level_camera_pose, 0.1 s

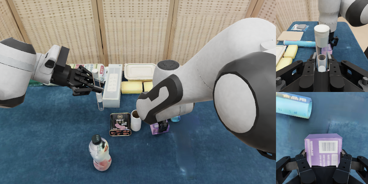R 101 737 488, 0 100 0, 20 0 -98, 59. L -134 524 501, 87 49 6, 7 0 -100, 20. Camera 799, 1 74 67, 100 -2 0
R525684372500600500520500402059 L467631375587549506507500400020

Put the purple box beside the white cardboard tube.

R520687377500600500511500401059 L467631375587549506507500400000
